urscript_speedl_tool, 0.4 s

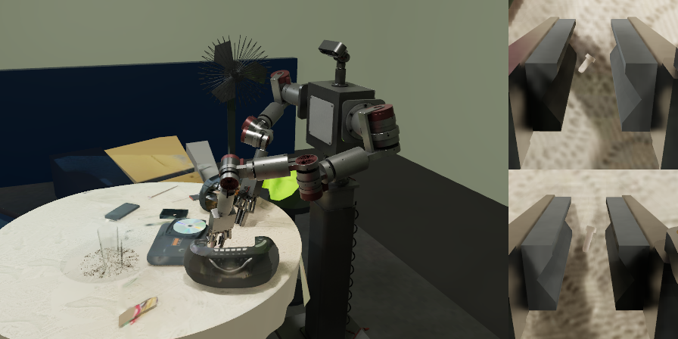R -58 853 1706, -30 92 -26, -65 0 76, 16. L -139 851 1501, -17 90 41, 91 -1 41, 16. Camera 870, 0 34 94, 100 0 0

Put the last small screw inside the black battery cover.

speedl(in_tool([-0.001, 0.004, -0.004, -0.01, 0.01, 0.00]), a=5) # right
rq_move(207) # right
speedl(in_tool([-0.004, -0.002, -0.005, 0.00, 0.00, 0.00]), a=5) # left
rq_move(206) # left
